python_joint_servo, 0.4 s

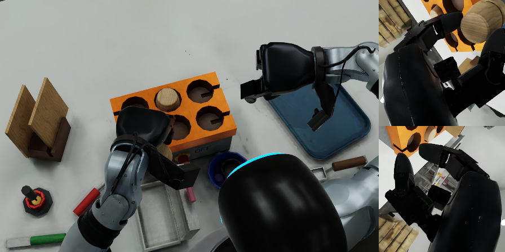R joints -64 -91 60 2 -17 -52 -15, 270 -146 196, 35 20 -91, 8 97 24, 18, tips 13 74 130, 13 96 130, -36 41 63. L joints -37 40 -23 -43 42 27 -63, 248 61 163, -2 -5 -100, -67 74 -2, 40, tips 2 -64 131, 2 -109 132, -41 -45 60. Camera -69 135 950, 40 -17 -90, -39 -92 0
right.servo_j([-1.112, -1.590, 1.039, 0.027, -0.291, -0.914, -0.269])
right.gripper.move(0.018)
right.move_thumb(0.013, 0.074, 0.130)
right.move_index(0.013, 0.096, 0.130)
right.move_middle(-0.036, 0.041, 0.063)
left.servo_j([-0.638, 0.705, -0.398, -0.744, 0.741, 0.478, -1.100])
left.gripper.move(0.040)
left.move_thumb(0.002, -0.064, 0.131)
left.move_index(0.002, -0.109, 0.132)
left.move_middle(-0.041, -0.045, 0.060)

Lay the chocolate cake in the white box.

right.gripper.move(0.024)
right.move_index(0.013, 0.095, 0.130)
left.servo_j([-0.051, 0.832, -0.383, -0.886, 0.926, 0.336, -0.761])
left.gripper.move(0.026)
